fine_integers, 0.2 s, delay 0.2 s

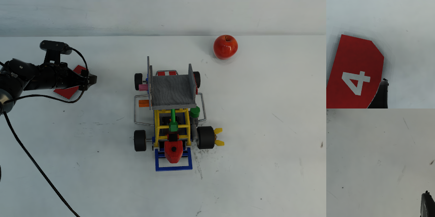R 239 -314 219, 65 1 -76, 32 -91 26, 14. L 584 252 80, 57 -39 -72, -36 -91 21, 74. Camera 97 23 684, 53 0 -85, -1 -100 0
23910,-31433,21853,27665,5940,10211,1361,58419,25220,7983,26190,-3822,9569,7362

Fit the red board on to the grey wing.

23461,-32126,21786,28358,2086,12016,1256,60847,28207,6335,26368,-6179,10672,7464
